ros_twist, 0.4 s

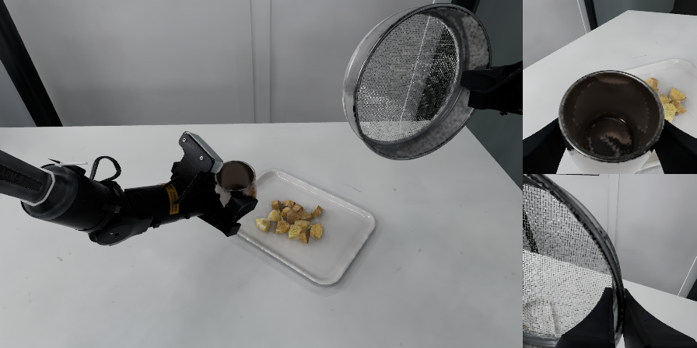R 458 -330 277, 90 37 -23, 38 -93 0, 6. L 422 26 93, 63 -65 -42, -76 -64 -14, 74. Camera -1 -31 488, 76 2 -65, 1 -100 -2

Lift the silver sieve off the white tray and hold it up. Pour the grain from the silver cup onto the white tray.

right_twist: {linear: {x: 0.000, y: 0.000, z: 0.000}, angular: {x: 0.00, y: 0.00, z: 0.00}}
right_gripper: {position: 0.000}
left_twist: {linear: {x: -0.027, y: 0.101, z: -0.030}, angular: {x: -0.08, y: 0.19, z: 0.45}}
left_gripper: {position: 0.055}
